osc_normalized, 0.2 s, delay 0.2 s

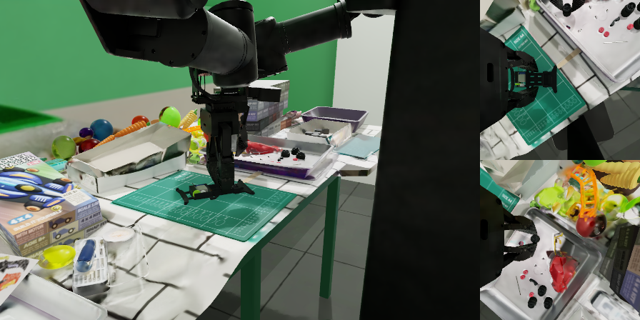R 350 -95 17, 0 0 -100, -54 -84 0, 23. L 202 51 12, 0 0 -100, -95 32 0, 42. Camera -387 486 307, 73 -61 -30, -64 -77 0

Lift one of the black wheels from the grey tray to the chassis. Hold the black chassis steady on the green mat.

[-0.001, 0.000, 0.038, 0.000, 0.000, 0.000, 1.00, 0.006, -0.002, 0.029, -0.013, -0.026, -0.011, 1.00]
